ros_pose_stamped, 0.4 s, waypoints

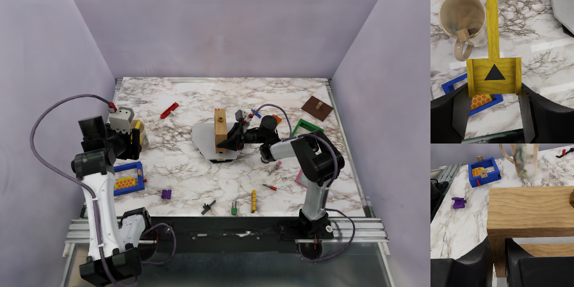R 307 19 132, -3 100 1, 98 3 -18, 12. L 234 325 240, 73 -14 -67, -19 -98 0, 56. Camera -162 46 951, 50 -1 -87, -1 -100 1
right_pose: {position: {x: 0.3072, y: 0.0192, z: 0.1323}, orientation: {x: -0.534, y: -0.459, z: -0.447, w: 0.552}}
right_gripper: {position: 0.0120}
left_pose: {position: {x: 0.2342, y: 0.3255, z: 0.2396}, orientation: {x: 0.909, y: -0.085, z: 0.407, w: 0.037}}
left_gripper: {position: 0.0556}

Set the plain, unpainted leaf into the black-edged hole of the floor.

right_pose: {position: {x: 0.3134, y: 0.0185, z: 0.1308}, orientation: {x: -0.534, y: -0.458, z: -0.454, w: 0.546}}
right_gripper: {position: 0.0000}
left_pose: {position: {x: 0.2343, y: 0.3255, z: 0.2397}, orientation: {x: 0.908, y: -0.086, z: 0.408, w: 0.037}}
left_gripper: {position: 0.0454}
